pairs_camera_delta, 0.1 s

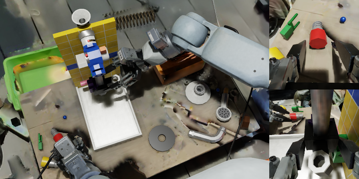R -92 -22 950, -82 45 36, -32 -87 37, 50. L -222 160 966, -48 -30 82, 78 -58 24, 48. Camera 984, 0 -38 -92

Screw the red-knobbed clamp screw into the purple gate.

R: position x=+0 y=+0 z=+0 grip=-42 | L: position x=-8 y=-1 z=+10 rotation rx=-0.2 ry=-0.3 rz=-0.4 grip=-1
